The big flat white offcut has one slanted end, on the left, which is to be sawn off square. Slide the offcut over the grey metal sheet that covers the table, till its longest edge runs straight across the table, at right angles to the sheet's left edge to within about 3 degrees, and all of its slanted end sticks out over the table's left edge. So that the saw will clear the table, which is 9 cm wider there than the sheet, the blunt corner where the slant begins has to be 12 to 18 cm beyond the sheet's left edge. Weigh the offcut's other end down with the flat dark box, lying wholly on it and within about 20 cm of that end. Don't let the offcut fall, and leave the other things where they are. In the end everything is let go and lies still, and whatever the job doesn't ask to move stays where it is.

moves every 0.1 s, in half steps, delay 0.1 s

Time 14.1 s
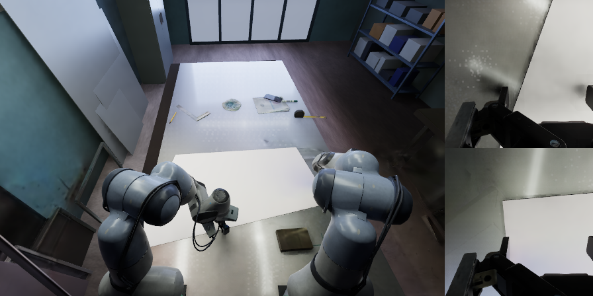C547 R639759403495600504402496482088e587623323 L491779367495600506448492585089e444621321

R523602529491494505500 L523500501499540496500
R513578523495496504500 L521502502499538498500
R508548519 L521502500499536498500
R503528518 L523502499498532499500
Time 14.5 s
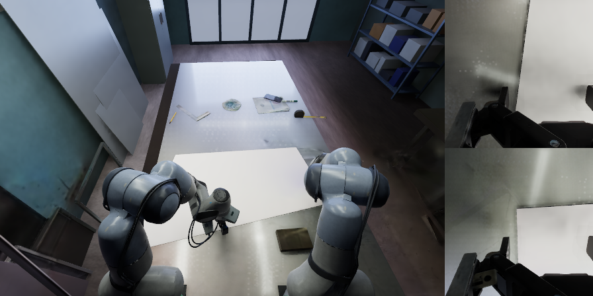C547 R643775406495600497402495480088e588634337 L493779368496600507465492593089e444622323

R501514516506498505500 L521502500497524497500
R502508512506498505500 L516502499499514496500
R501506510506500505500 L512502498499508498500
R503506510 L511500495499506498500
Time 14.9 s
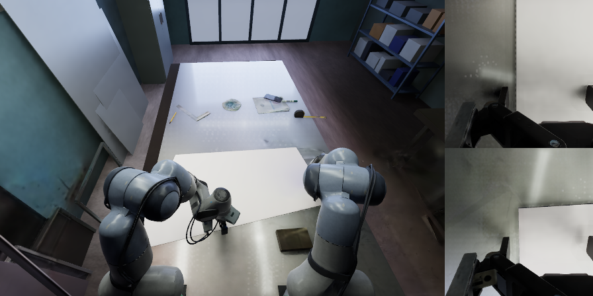C547 R643778406495600496402494480088e589636340 L494779369497600507474492596089e444623324

R501504510 L510500493
R501504510 L510500493
R501504510 L510500493
R501504510 L510500493
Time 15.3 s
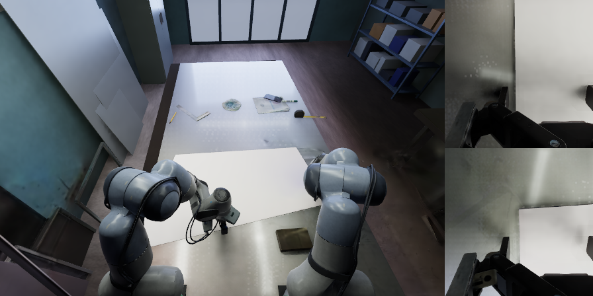C547 R643778406495600497402494480088e589636340 L494779369497600507474492596089e443623324

R502504508 L510500493
R504502505 L510500493
L510500493
L510500493
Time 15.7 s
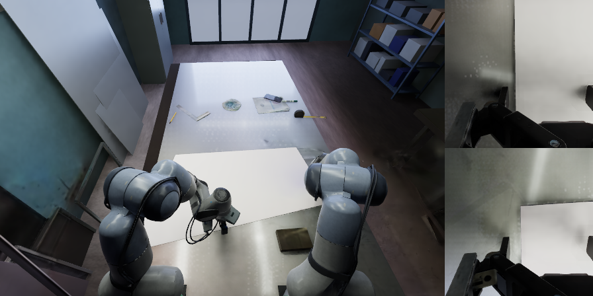C547 R643779407493600498402493480088e590637340 L494779369497600508474492596089e443623324

L510500493
L510500493
L510500493
L510500493
L510500493
R496504499 L511500495
R493510498 L509500495
R486514496 L504500499
R481516493 L498500501
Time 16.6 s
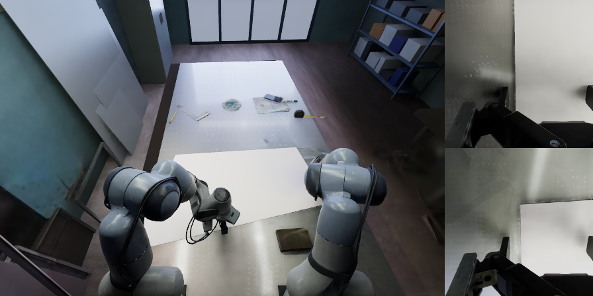C547 R643779408493600499402493480088e590637340 L495779369497600508475492596089e443623324

R480512489 L493500504
R477508486 L490500507
R474508483 L490500507
R469508480 L492500507
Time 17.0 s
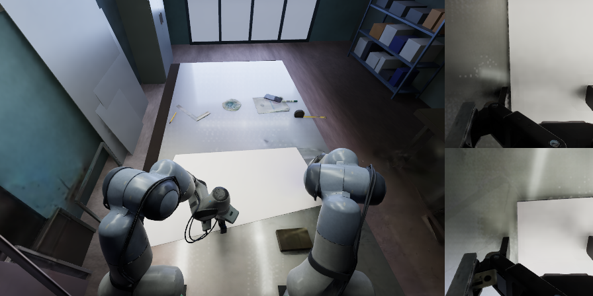C547 R642780409493600499402493480088e590637340 L493779370498600508475492596089e443623324

R465508479 L492500502
R462508476 L490500501
R457506473 L482500501
R453506468 L475500501498504499500
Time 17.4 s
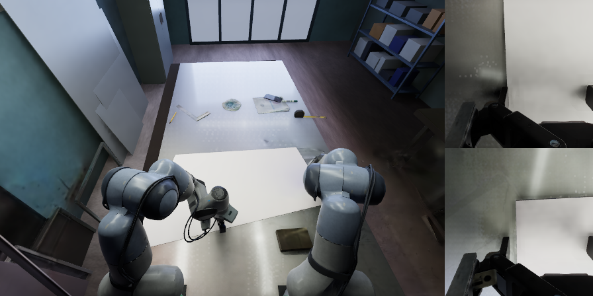C547 R642780409495600500402495479088e589637340 L492779371498600507475492597089e442623325

R447506464497504503500 L463500503
R444506460497506503500 L454500501498506501500
R500500500500500500500 L500500500500500500500
R500500500
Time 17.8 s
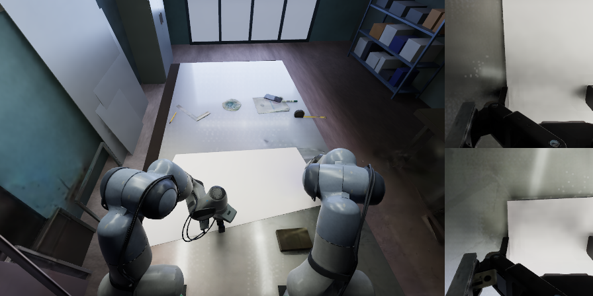C547 R639780408495600501402495479088e588636340 L492779371500600507476493597089e441623325

hold
hold
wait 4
R494500495496500501500 L496500501
R488502493493502504500 L490500503499500502500
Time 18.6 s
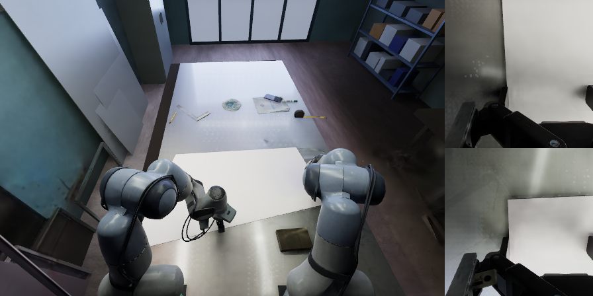C547 R639780409495600501402495479088e589636340 L492779371500600507477493597089e441623325

R488502493493502504500 L489500503
R483502493492502502500 L483500507
R478504490494502502500 L478500509
R476502488494502500500 L474500510
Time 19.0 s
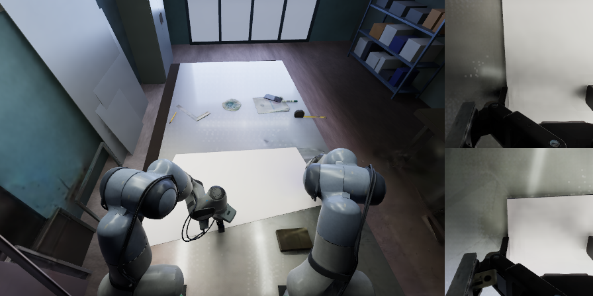C547 R639780409493600500402494479088e589636340 L492779371500600507477493597089e441623325

R473502487494502500500 L472500510
R473502487494502500500 L472500510
R473502487494502500500 L472500510
R473502487 L475500507
R475502487 L477500507
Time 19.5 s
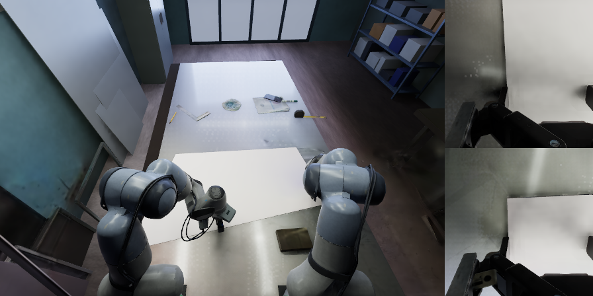C547 R639780409493600500402493479088e589636340 L491779372500600507477493597089e441623325

R475502487 L477500507
R475502487 L477500507
R478502488 L479500506
R480502487 L480500504
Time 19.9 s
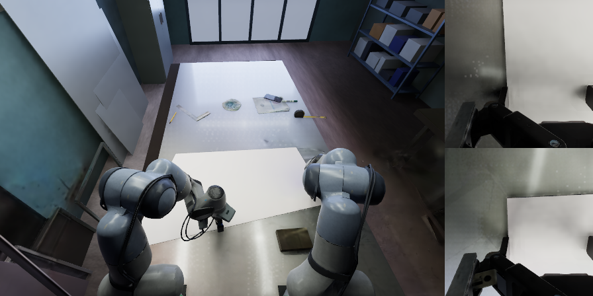C547 R638780409494600499402494480088e589636340 L490779372500600508477493597089e441623325

R482500489 L482500503
R484500488 L484500501
R486500488 L485500500
R486500488 L485500500
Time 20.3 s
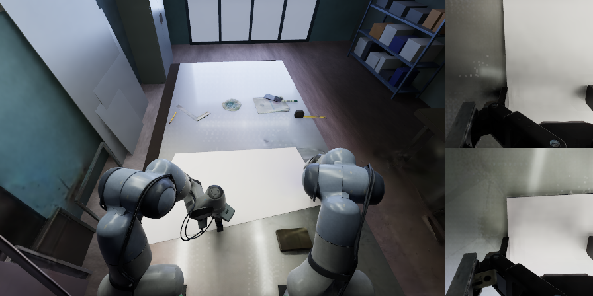C547 R638780409494600499402494480088e588636340 L490779373500600508477493597089e440623325

R486500488 L485500500
R486500488 L485500500
R486500488 L485500500
R486500488 L485500500
R486500488 L485500500
R486500488 L485500500
R486500488 L485500500
R483500486 L482500501
R479502485 L478500502
R476502484 L472500504
R471502481 L468500505
R469502480499502502500 L464500505497500505500
R467502479 L461500503
R462502476 L456500505497502505500
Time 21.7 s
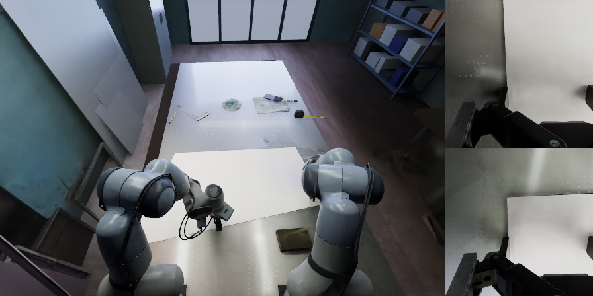C547 R636780409494600498402494481089e587636339 L488779374500600508477493597089e439623325

R458502473499504502500 L451500504
R452502471 L441500505497504503500
R500500500500500500500 L500500500500500500500
R500500500 L500500500
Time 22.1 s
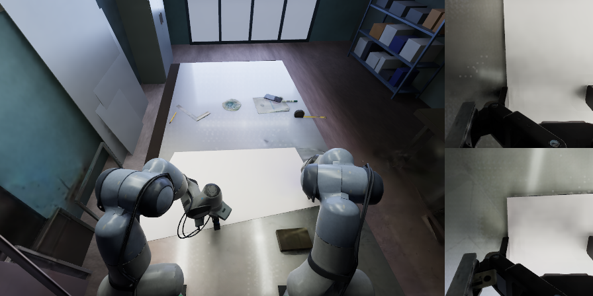C547 R633780408494600498402494482089e587635339 L486779375500600508478493597089e439623325

R507500502 L519500492
R507500502 L521500492
R509500502 L521500492
R502500499500502500500 L515500495499500502500
R496502499501504502500 L510500497
R491502498 L508500498499502502500
R487502498 L502500501
R482502495 L497500503
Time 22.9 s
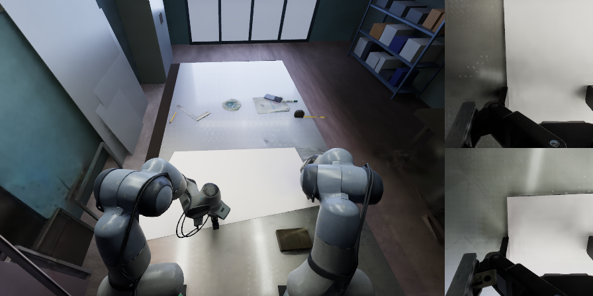C547 R633780408494600498402494482089e586635339 L485779375500600508478493597089e438623325

R479502494 L495500504
R477500494 L493500504
R477500494 L493500504
R477500494 L493500504
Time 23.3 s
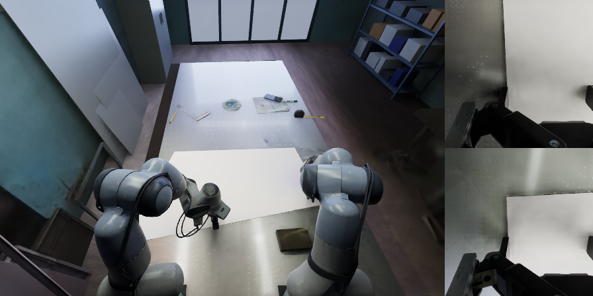C547 R633780408494600498402494483089e586635339 L485779375500600508479492598089e438623325

R479500494 L493500504
R479500494 L493500504
R479500494 L493500504
R479500494 L493500504
R479500494 L493500504
R479500494 L493500504
R479500494 L493500504
R479500494 L493500504
R479500494 L493500504
R479500494 L493500504
R479500494 L493500504
R477500492 L493500504
R477500492 L491500505
R475500493 L489500505
R472500492 L489500505
R472500492 L489500505
R474500491 L489500505
R476500490 L491500505
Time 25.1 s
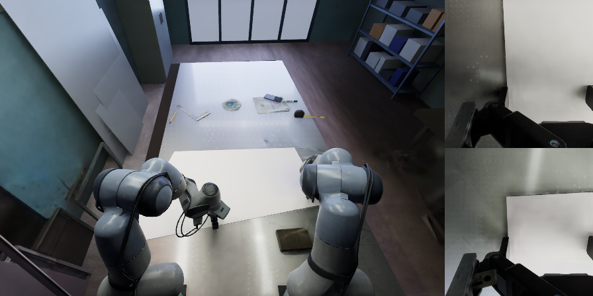C547 R632780408494600498402494483089e586635339 L484779376500600508479492598089e438623325

R479500492 L492500502
R479500492 L492500502
R479500492 L494500502
R479500492 L494500502
R479500492 L494500502
R479500492 L494500502
R479500492 L494500502
R479500492 L494500502
R479500492 L494500502
R479500492 L494500502
R476500490 L490500503
R474500489 L487500504
R469500488501502502500 L483500505499502502500
R467500487 L481500506
R466500485 L479500506
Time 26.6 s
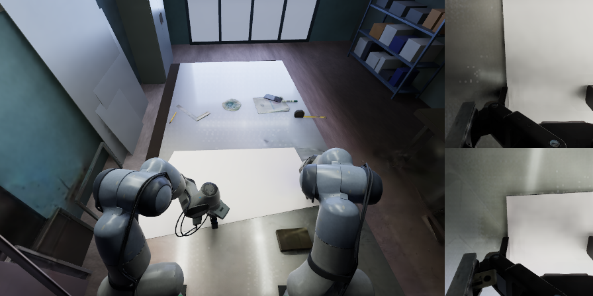C547 R631780408494600498402494484089e586635339 L483779376500600508480492598089e437623325

R466502485 L478500504
R500500500500500500500 L500500500500500500500
R500500500 L500500500
L511500497
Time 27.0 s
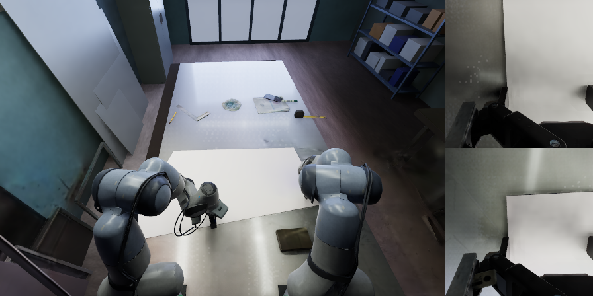C547 R630780408495600498401494484089e585635338 L482779377499600508480492598089e437623325

L511500497
R495500497 L506500498
R489500497501502504500 L498500501496502501500
R482500495 L495500504
R477500494 L489502505
R477500492 L489500505
R475500493 L489500505
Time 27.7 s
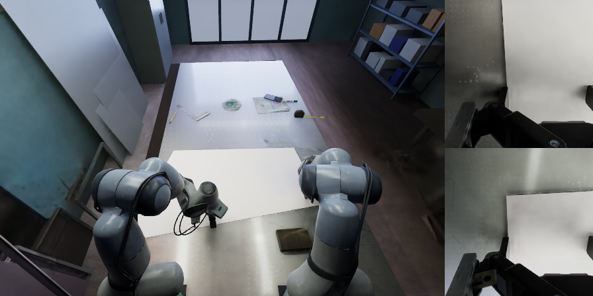C547 R629780408494600498401494484089e585635338 L481779377499600507482493598089e436623325

R474500491 L489500503
R476500490 L490500503
R476500488 L490500503
R474500489 L490500503
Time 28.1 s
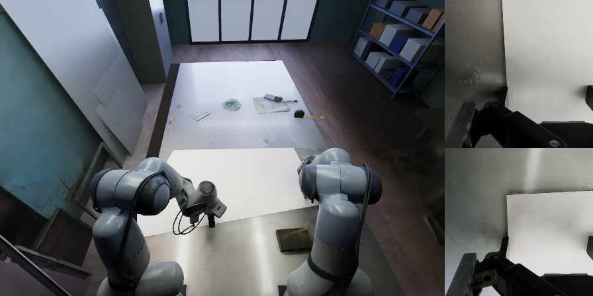C547 R629780408494600498401494484089e585634338 L480779378499600507482493598089e436623325

R473500487 L490500503
R500500500500500500500 L500500500500500500500
L500500500
hold
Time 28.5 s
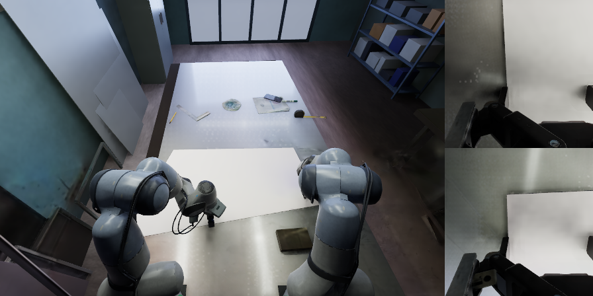C547 R628780408494600498401494485089e585634338 L479779378499600507482493598089e435623325

hold
R493500498 L498500501
R486500496501502502500 L496500501
R481500493 L492500500
R477500492 L488500502
R474500491 L486500502
R472500490 L482500503
R469500488 L480500502
R471500488 L482500501498502501500
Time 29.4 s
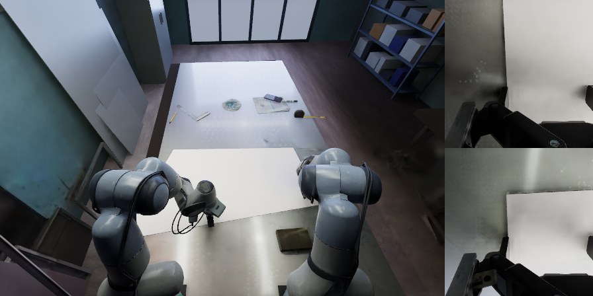C547 R628780408494600498401494485089e584634338 L479779379499600507482493598089e435623325

R471500486 L481500499
R473500485501502502500 L483500499
R473500485 L484500496
R475500485 L486500496
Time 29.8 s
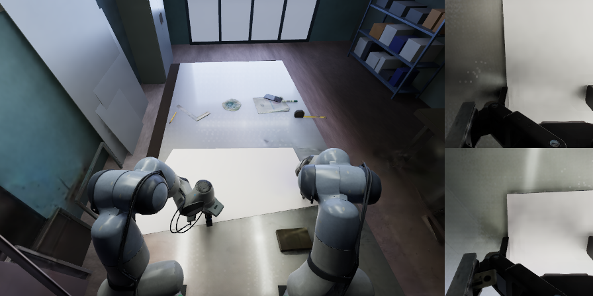C547 R626780408494600498401494485089e584634338 L477779380499600507483493598089e434623325

R475500485 L488500493
R474500483 L486500494
R474500483 L486500494
R472500483 L485500492
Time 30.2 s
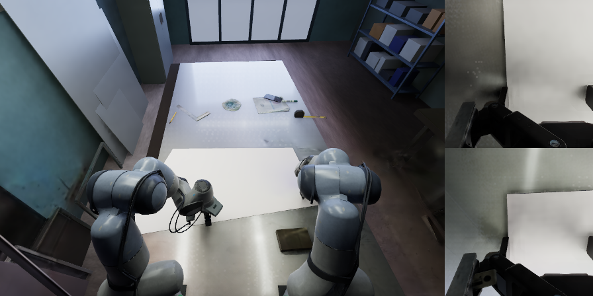C547 R625780408494600499401494486089e583634337 L476779380499600507483493598089e434623325

R471500481501502502500 L485500492498502501500
R471500481 L485500492
R471500481 L483500491
R471500481 L483500491
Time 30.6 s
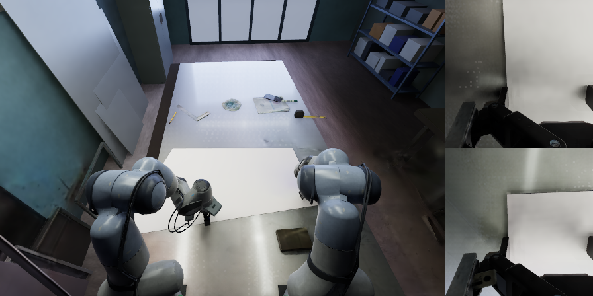C547 R624780407495600499401495486089e583633337 L474779380499600508484492598089e433623325

R471500481501502504500 L485500490
R500500500500500500500 L500500500500500500500
hold
L512500498
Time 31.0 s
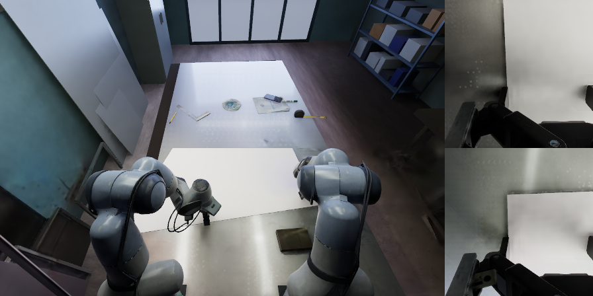C547 R624780407495600499401495486089e583633337 L474779381499600508484492598089e433623325

L510500499
R493500498501502502500 L504500501
R487500498 L499500502498502501500
R484500496499504504500 L497500503
R478500496 L490500503
R473500493 L485500505
R473500493 L485500505
R472500492 L485500505
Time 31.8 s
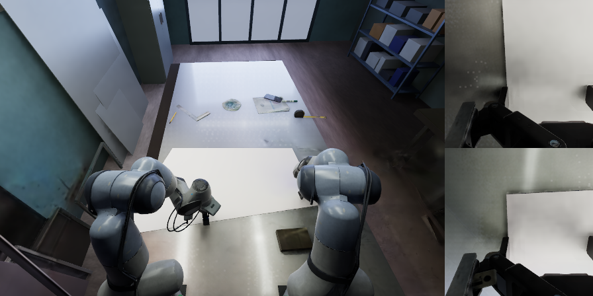C547 R623780407495600499401494488089e583633337 L473779381499600508485492599089e432623325

R472500490 L487500504
R500500500500500500500 L500500500
hold
hold
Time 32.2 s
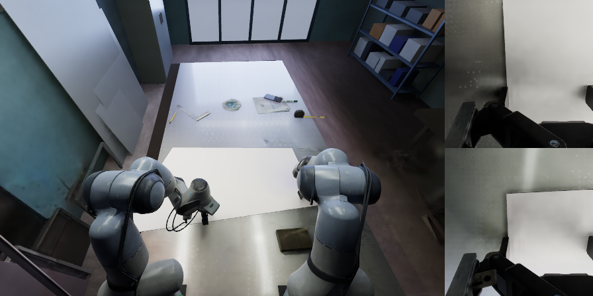C547 R622780407494600499401494488089e583633337 L472779381499600508484492598089e432623325

hold
R511498501 L507498489
R523496501 L513496481
R523482501 L512472478499496496465
R523468501 L508448472500492492465
R515452495 L482416468498482480467
R507436494 L453392476500474471483
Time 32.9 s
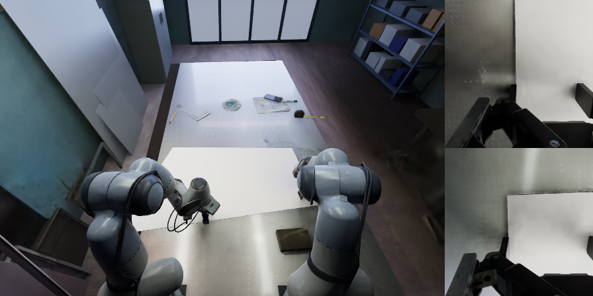C547 R623780407494600498401494487089e583632336 L474777379503600505482496598062e431621322

R492426488 L412384485500464466500e436444333
R482426480 L373386473499456463500e372464321
R471432471 L346392460493448454500e323488306
R465438467503500497500 L329386457489440443500e287512282
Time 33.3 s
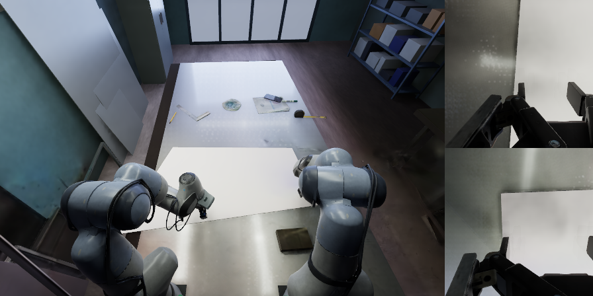C547 R620773406494600497401494487089e582629332 L471767379513599505474498597053e425617311

R459444462 L318374463492434431500e264536249
R455448461 L314356470495428420500e255560216
R448450459506502498500 L308344474498424411500e264584184
R446452458508502498500 L304336473503420405500e291602162
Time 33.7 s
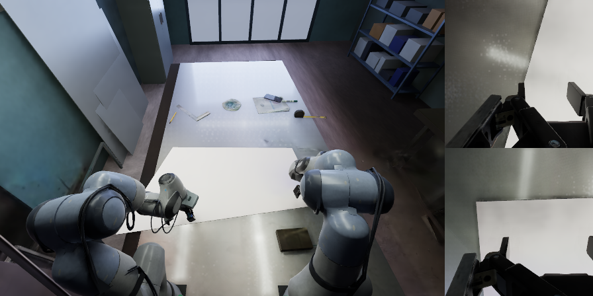C547 R610767401495600495401495486089e580623323 L452764374524597499457511589053e408618297

R439452456508502498500 L300338466505420405500e331616152
R432454455510502497500 L305346456507420406500e379626163
R424454454510502499500 L318360448509426410500e425626193
R417456452510500499500 L338378446509432418500e466620245
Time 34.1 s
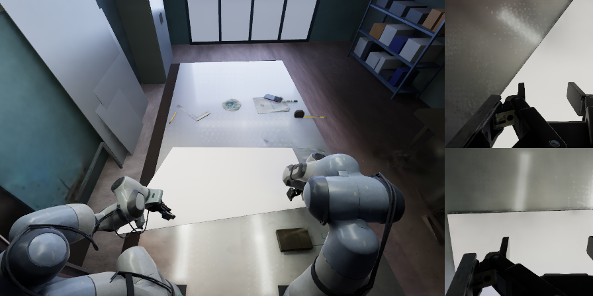C547 R600764395497600495401496487089e579619316 L428752370548587507438529573053e391626271

R412458451510500499500 L366404450507444427500
R408460450511500501500 L396432458504454436500
R405464453511502501500 L406452463498462444500
R405466455511502503500 L397464464493464448500
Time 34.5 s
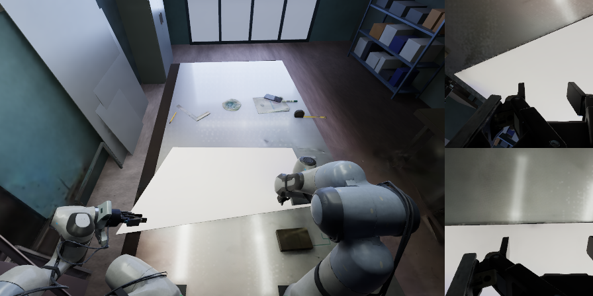C547 R585761387499600494401498486089e579615306 L401740359570564531431550552053e389642238

R406470459511502503500 L390472460491464450500
R409472462511500503500 L384476455491464450500
R413476467511500501500 L391484457491462450500
R416480469511500501500 L397490462493462448500e478522502
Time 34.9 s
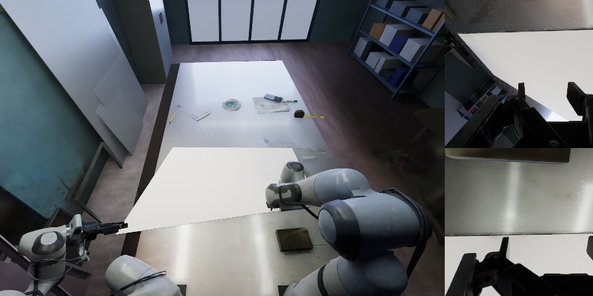C547 R570759379499600495401499486089e580613298 L382739350576548544436567537053e388647233

R417484473509500502500 L408500471492460446500e470528505
R420488476509502502500 L412510478492462446500
R423492479509502502500 L421524488492462446500
R424496483509502503500 L428532496492464446500
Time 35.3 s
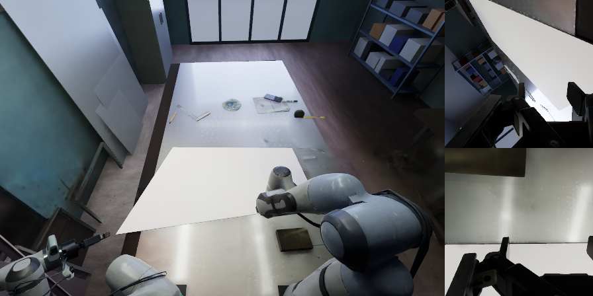C547 R556759373501600496401500485089e579612295 L365742341573532560447582521053e386652231

R427500486509500503500 L439546504494462443500e452562506
R430504490509500503500 L446556508496462443500e452568506
R431512493507502502500 L457574511496462443500
R432520497507502502500 L465586515494462445500
